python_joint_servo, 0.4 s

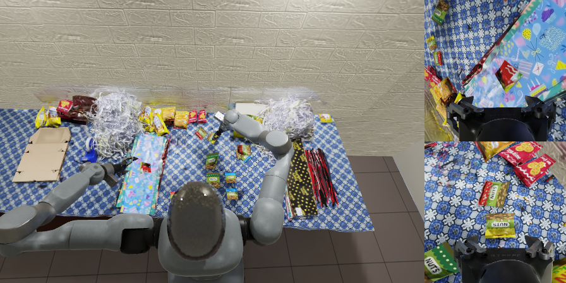R joints 20 69 -88 58 75 -40 -25, 655 -97 80, 22 26 -94, 81 -58 3, 90. L joints 57 16 18 -110 25 -19 9, 420 402 161, 49 -33 -81, -50 65 -57, 101. Camera -90 -27 1339, 48 -3 -88, -4 -100 1
right.servo_j([0.346, 1.210, -1.533, 1.004, 1.309, -0.691, -0.433])
right.gripper.move(0.090)
left.servo_j([0.998, 0.284, 0.309, -1.914, 0.434, -0.323, 0.150])
left.gripper.move(0.101)

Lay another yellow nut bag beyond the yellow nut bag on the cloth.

right.servo_j([0.300, 1.253, -1.545, 0.930, 1.307, -0.655, -0.439])
right.gripper.move(0.089)
left.gripper.move(0.102)
